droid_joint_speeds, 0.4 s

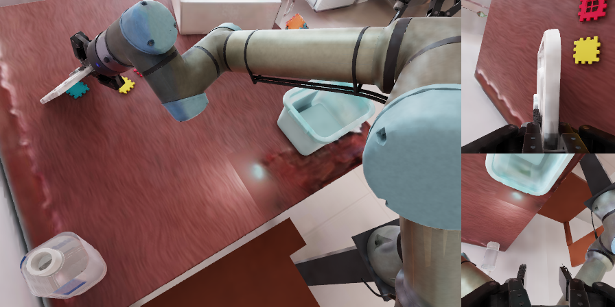R joints 122 -60 54 -75 -41 -101, 392 335 401, -50 58 -64, -77 -64 1, 42. L joints 125 -49 82 -165 -87 -93, 625 916 155, 51 42 -75, -58 -47 -66, 14. Camera 105 848 686, 38 -30 -88, -34 -93 17

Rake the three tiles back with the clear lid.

[0.00, 0.00, 0.00, 0.00, 0.00, 0.00, 0.52, -0.01, -0.13, 0.14, 0.08, 0.01, -0.01, 1.00]
